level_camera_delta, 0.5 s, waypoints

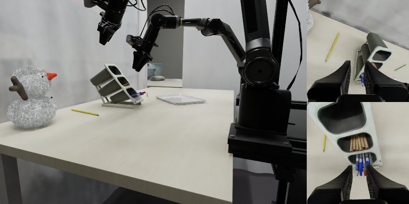R -76 0 888, -41 90 -12, 40 30 87, 23. L -173 -100 714, -45 73 51, 23 -46 86, 24. Camera 181, 0 18 98, 100 0 0

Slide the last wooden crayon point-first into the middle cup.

R523465495499500502501 L500500500500500500499
